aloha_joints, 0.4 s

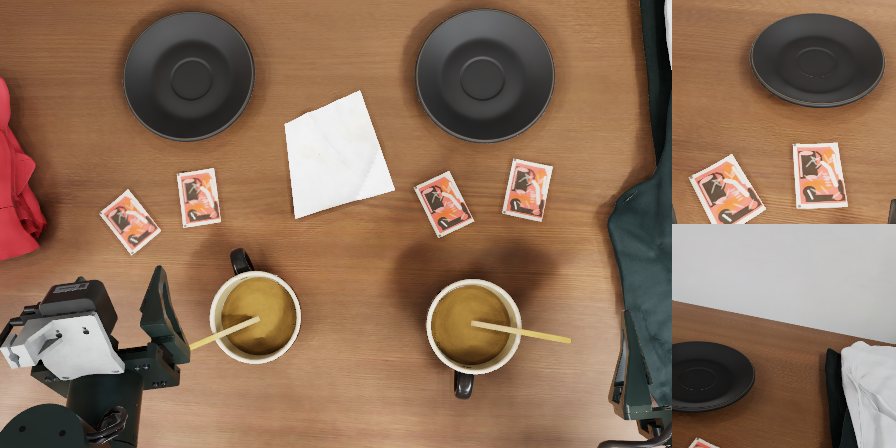R joints 0 2 2 -5 -8 -10, 241 -221 196, 98 15 -9, 16 -97 16, 91. L joints -4 33 17 -14 -11 -6, 260 261 169, 87 12 -48, 15 -99 2, 70. Camera 265 32 718, 10 7 -99, 1 -100 -6
[-0.075, 0.573, 0.302, -0.239, -0.185, -0.108, 0.77, 0.005, 0.034, 0.026, -0.081, -0.134, -0.174, 1.00]

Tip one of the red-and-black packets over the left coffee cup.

[-0.064, 0.943, 0.612, -0.452, -0.241, -0.303, 0.77, 0.005, 0.034, 0.026, -0.081, -0.134, -0.174, 1.00]
